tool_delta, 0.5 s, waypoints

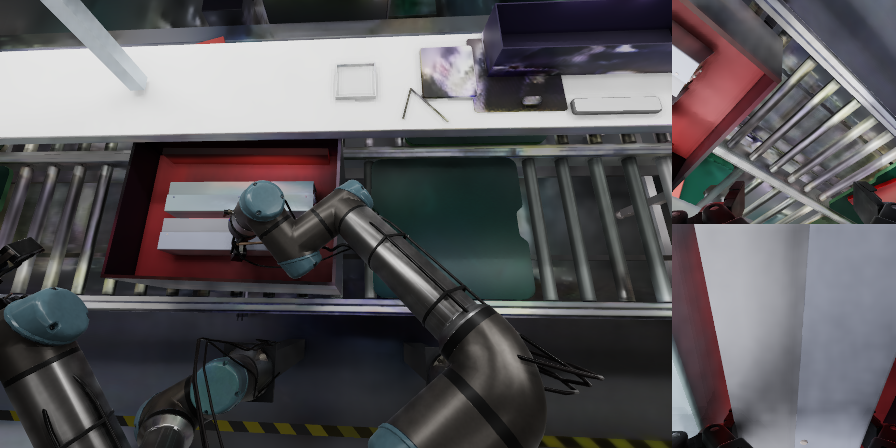R -319 805 210, -49 87 1, -2 0 -100, 86. L -654 576 104, -33 86 39, -76 0 -65, 88. Camera 1037, -6 96 28, 100 7 0

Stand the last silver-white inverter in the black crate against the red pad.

R500500500500500500502 L500500500500500500501
